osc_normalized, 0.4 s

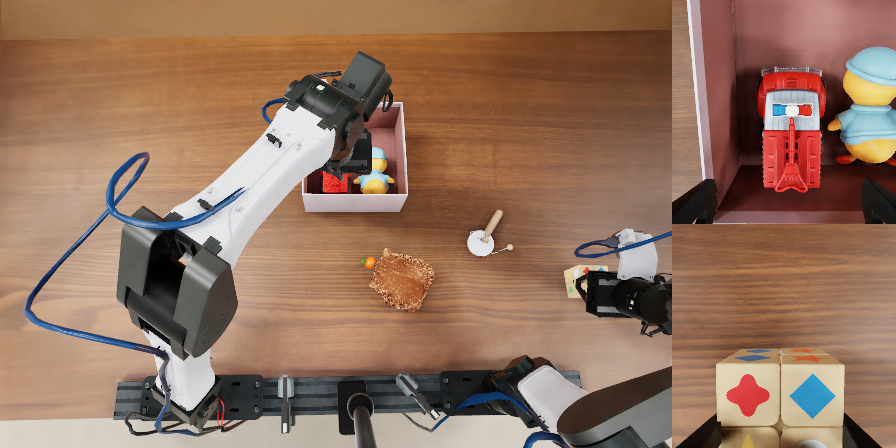R 169 -419 70, 33 0 -94, -4 -100 -2, 49. L 378 25 140, 26 0 -97, -2 -100 0, 68. Camera 61 29 780, 30 -1 -95, -2 -100 0

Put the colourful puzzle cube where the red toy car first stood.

[0.001, -0.001, -0.001, 0.000, 0.001, -0.005, 0.88, 0.003, 0.000, 0.002, 0.000, 0.000, 0.000, -0.51]
